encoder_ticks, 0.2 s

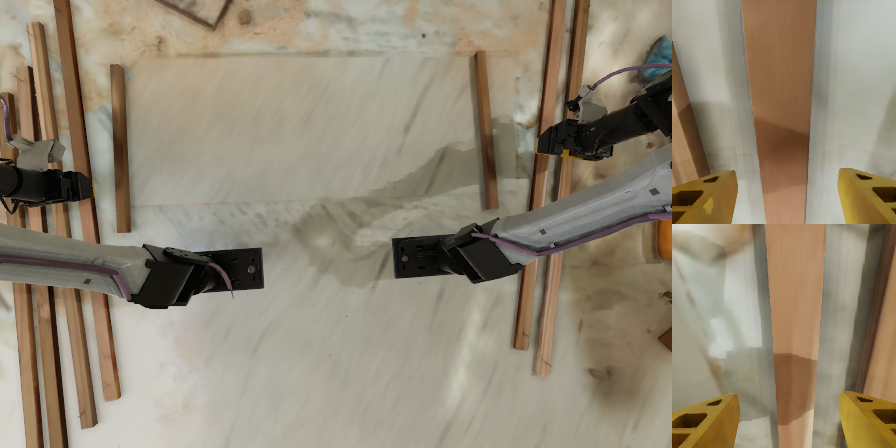R joints -55 126 74 -38 0 -43, 212 -536 49, -1 1 -100, -20 -98 -1, 52. L joints 59 128 73 -36 0 54, 185 550 35, -2 -2 -100, 9 -100 1, 51. Camera 57 -1 674, 3 -3 -100, -7 -100 3
1426,3485,2888,1612,2049,1561,52,2723,3506,2874,1639,2043,2664,51

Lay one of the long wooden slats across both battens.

1426,3485,2888,1612,2049,1561,53,2721,3530,2867,1678,2045,2662,52
